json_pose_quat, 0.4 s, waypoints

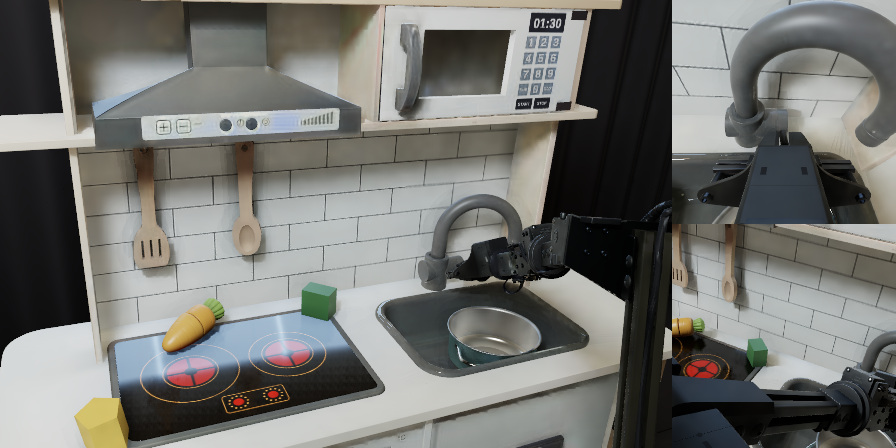R 432 -194 98, 85 -16 -50, -13 -99 11, 8. Camera -185 331 480, 83 -42 -38, -44 -90 4
{"arm": {"position": [0.432, -0.194, 0.098], "rotation": [0.078, 0.865, -0.028, 0.496], "gripper": 0.008}}

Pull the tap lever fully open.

{"arm": {"position": [0.430, -0.197, 0.093], "rotation": [0.080, 0.869, -0.038, 0.487], "gripper": 0.007}}
